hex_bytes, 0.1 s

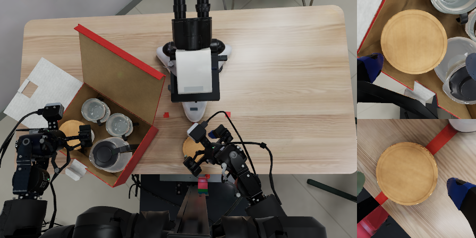R 4 867 32, -41 89 18, 69 18 70, 100. L -380 769 64, -5 98 21, 100 3 8, 100. Camera 926, -7 99 14, 100 7 0

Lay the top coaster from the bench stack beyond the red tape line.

8008008008008008000148017D68068087F57F5000
